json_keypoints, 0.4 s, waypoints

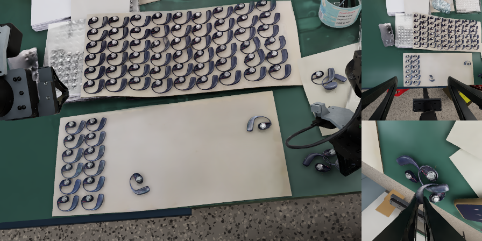R 177 -227 39, -40 18 -90, 44 -82 -36, 14. L 271 292 311, 47 -2 -88, -1 -100 2, 98. Camera 7 -22 732, 41 16 -90, -4 -98 -20
{"right": {"points": [224.6, -248.7, 146.5, 169.2, -212.8, 44.9, 183.9, -240.4, 32.7]}, "left": {"points": [214.5, 293.8, 416.8, 270.1, 232.5, 311.8, 270.9, 350.7, 309.7]}}

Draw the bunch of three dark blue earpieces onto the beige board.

{"right": {"points": [215.5, -255.3, 154.9, 168.1, -214.8, 51.4, 184.3, -236.8, 39.6]}, "left": {"points": [214.3, 293.8, 417.0, 269.9, 232.5, 311.9, 270.7, 350.6, 309.8]}}
